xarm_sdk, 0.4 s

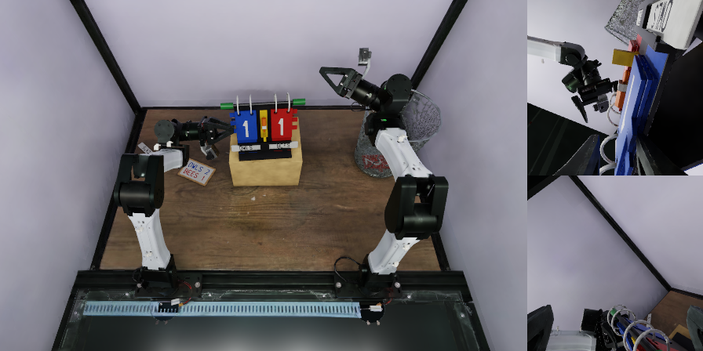R 466 -155 436, 46 87 18, 71 -23 -67, 93. L 412 114 268, 4 -100 3, 86 1 -51, 23. Camera -172 3 959, 52 1 -86, 0 -100 -1
right.set_servo_cartesian([465.9, -155.2, 435.7, -74.5, -46.1, -39.3])
right.set_gripper_position(847)
left.set_servo_cartesian([412.0, 113.9, 268.0, -86.2, 59.3, -174.7])
left.set_gripper_position(211)

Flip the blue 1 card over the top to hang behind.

right.set_servo_cartesian([466.0, -155.2, 435.8, -74.5, -46.2, -39.4])
right.set_gripper_position(850)
left.set_servo_cartesian([419.1, 113.7, 259.3, -86.4, 58.0, -174.8])
left.set_gripper_position(217)
